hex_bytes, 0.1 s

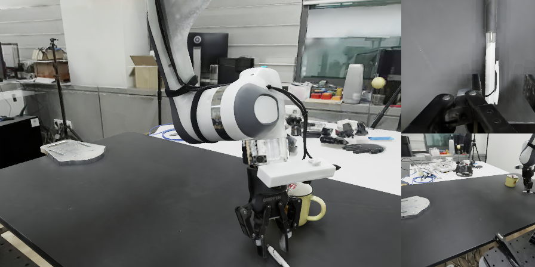R 142 375 459, 9 96 -28, -94 -1 -35, 46. Camera 399, 0 29 96, 100 0 0

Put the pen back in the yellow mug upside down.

8008008008008008007A9
